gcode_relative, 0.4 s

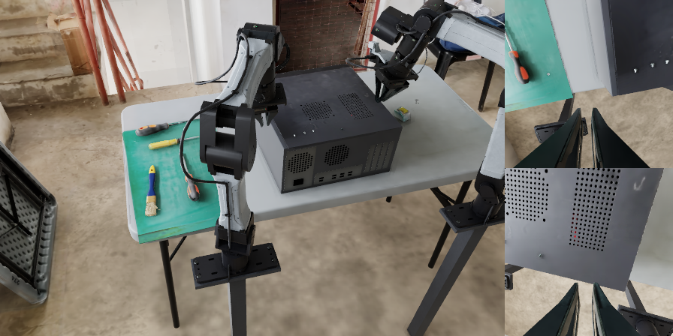R 252 -113 257, 16 20 -97, 20 -97 -17, 16. L 227 216 256, 15 -9 -98, -12 -99 7, 13. Camera -595 449 906, 70 -17 -69, -24 -97 0

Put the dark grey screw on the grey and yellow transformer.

T1 G91 G1 X-3.7 Y44.1 Z-11.7 A-1.5 B2.0 C1.8 S16.3
T2 G91 G1 X-1.7 Y0.7 Z0.0 A-0.1 B0.3 C-0.2 S12.2
